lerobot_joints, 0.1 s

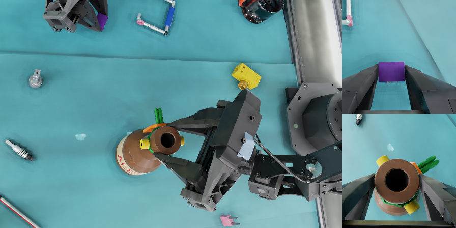R joints 17 2 22 -50 45 80, -41 -18 164, 35 61 -70, 86 -50 -1, 43. L joints 44 24 17 -63 49 113, 206 42 38, -34 -63 -70, -89 45 2, 25. Camera -114 199 696, 19 -38 -90, -9 -92 37
{"right_j1.pos": 17.0, "right_j2.pos": 2.3, "right_j3.pos": 22.4, "right_j4.pos": -50.4, "right_j5.pos": 44.7, "right_j6.pos": 80.3, "right_grip.pos": 64, "left_j1.pos": 44.0, "left_j2.pos": 24.3, "left_j3.pos": 17.2, "left_j4.pos": -63.0, "left_j5.pos": 49.1, "left_j6.pos": 112.7, "left_grip.pos": 37}

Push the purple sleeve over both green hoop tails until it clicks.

{"right_j1.pos": 17.0, "right_j2.pos": 2.3, "right_j3.pos": 22.4, "right_j4.pos": -50.4, "right_j5.pos": 44.7, "right_j6.pos": 80.3, "right_grip.pos": 0, "left_j1.pos": 38.0, "left_j2.pos": 24.9, "left_j3.pos": 6.4, "left_j4.pos": -56.1, "left_j5.pos": 61.3, "left_j6.pos": 111.0, "left_grip.pos": 0}
